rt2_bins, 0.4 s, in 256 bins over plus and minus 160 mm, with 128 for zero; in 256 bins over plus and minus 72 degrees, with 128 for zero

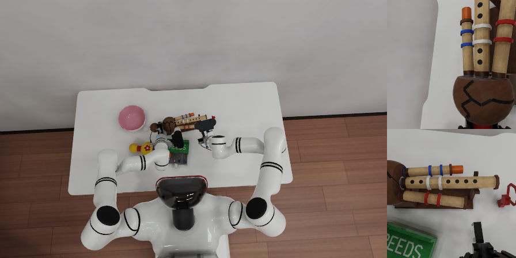R 364 -111 92, 34 8 -94, 23 -97 0, 13. L 444 120 89, 69 10 -71, -70 -10 -70, 30. Camera 42 -31 1300, 30 -2 -95, -6 -100 0

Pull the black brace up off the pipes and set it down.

0 124 131 111 128 127 130 255 128 128 128 128 128 128 255
